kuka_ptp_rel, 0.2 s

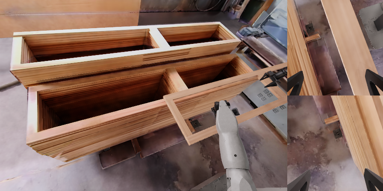R joints -65 -46 54 50 3 -17 85, 757 -440 1023, 11 33 -94, 94 -34 -1, 76. L joints 53 47 -54 -82 6 8 89, 618 200 999, -17 -50 -85, -94 34 -1, 89. Torso joints -275. Base. Camera 510 962 1775, 46 -35 -82, -38 -91 17

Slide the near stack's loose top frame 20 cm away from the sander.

R: PTP_REL {A1 -0.35, A2 -0.16, A3 1.36, A4 0.00, A5 -0.95, A6 0.00, A7 -0.87}
R: GRIP(75.8)
L: PTP_REL {A1 2.07, A2 0.09, A3 -3.02, A4 0.37, A5 1.42, A6 -0.69, A7 -0.19}
